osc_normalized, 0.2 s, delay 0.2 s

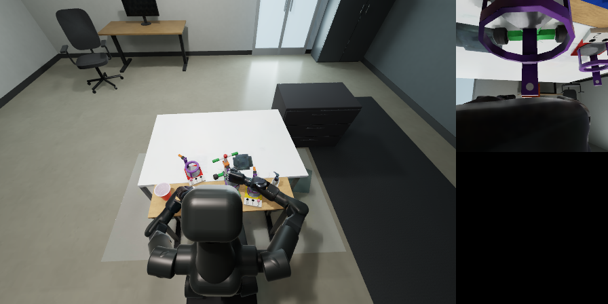R 528 -33 179, 78 32 -54, -38 93 1, 57, tips -55 85 167, -60 158 180, -50 91 113, -69 94 108, -86 95 101. L 384 67 62, -38 -32 -87, 64 -77 0, 32, tips -4 117 151, -4 172 160, 16 107 102, 27 112 103, 43 113 105. Camera -95 -35 1141, 63 1 -78, 2 -100 0

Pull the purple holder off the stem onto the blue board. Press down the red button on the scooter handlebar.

[0.000, 0.000, 0.000, 0.000, 0.000, 0.000, -0.50, 0.000, 0.000, 0.000, 0.000, 0.000, 0.000, 0.000, 0.000, 0.000, 0.000, 0.000, 0.000, 0.000, 0.000, 0.000, 0.142, -0.022, 0.222, 0.036, -0.073, 0.022, 1.00, 0.001, 0.047, -0.016, 0.001, -0.118, -0.020, 0.000, 0.000, 0.000, 0.000, 0.000, 0.000, 0.000, 0.000, 0.000]
